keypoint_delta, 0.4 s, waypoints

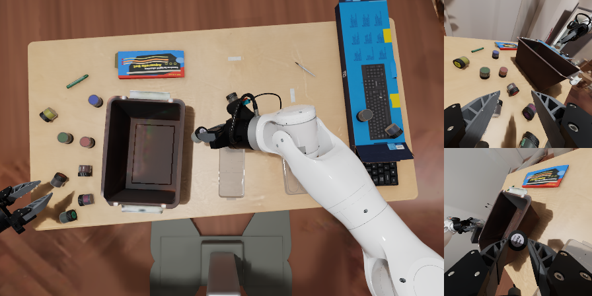R -34 706 92, -76 64 8, 60 66 44, 31. L -468 761 -46, 64 49 59, 76 -33 -55, 53. Camera 875, 1 100 9, 100 -1 0

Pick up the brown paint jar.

R530543501576574543543517522 L495504512459582468447546480
